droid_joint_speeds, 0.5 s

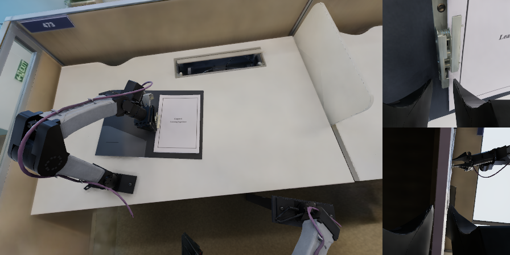R joints 131 148 75 53 75 -72, -163 51 -1, 57 81 -9, 3 9 100, 20. L joints -15 99 57 -38 15 -21, 264 269 21, 9 -30 -95, 7 -95 30, 27. Camera 51 2 715, 32 11 -94, 14 -99 -7

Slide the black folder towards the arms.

[0.00, 0.00, 0.00, 0.00, 0.00, -0.01, 0.38, 0.00, 0.00, 0.00, -0.01, 0.00, 0.00, 1.00]
